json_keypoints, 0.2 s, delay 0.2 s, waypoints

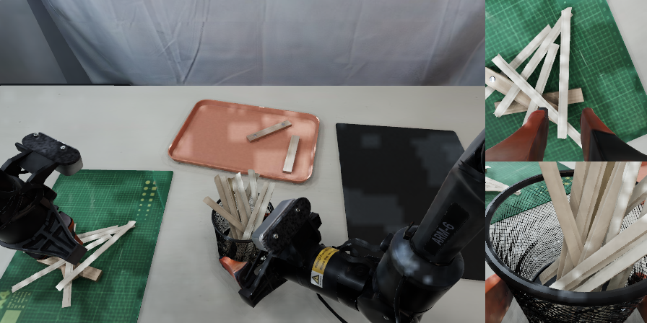R 253 -17 36, 57 69 -45, 77 -64 -1, 87. L 215 229 101, 21 -9 -97, -49 -87 -2, 21. Camera -12 -14 483, 70 1 -72, 0 -100 -1
{"right": {"points": [185.2, -100.0, 89.9, 212.2, 17.1, 36.8, 294.4, -51.3, 35.4]}, "left": {"points": [189.6, 240.6, 217.9, 205.0, 211.4, 100.7, 225.5, 247.4, 101.7]}}

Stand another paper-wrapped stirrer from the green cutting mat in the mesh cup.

{"right": {"points": [185.4, -100.5, 90.5, 215.8, 13.6, 37.1, 291.2, -49.2, 36.0]}, "left": {"points": [196.1, 240.6, 207.6, 204.7, 212.9, 89.3, 225.0, 249.0, 89.6]}}
